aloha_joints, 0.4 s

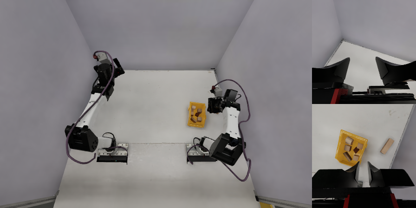R joints -25 65 49 -44 -20 -26, 246 -373 145, 56 13 -82, 21 -98 -1, 28. L joints -9 76 69 -3 -18 -14, 439 287 341, 96 19 -19, 23 -94 24, 92. Camera -170 12 967, 49 0 -87, 0 -100 0
[-0.154, 1.325, 1.208, -0.060, -0.321, -0.242, 1.00, -0.434, 1.133, 0.863, -0.775, -0.342, -0.458, 0.30]

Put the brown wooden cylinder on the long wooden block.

[-0.154, 1.325, 1.208, -0.060, -0.321, -0.242, 1.00, -0.209, 1.003, 0.814, -0.901, -0.434, -0.625, 0.30]
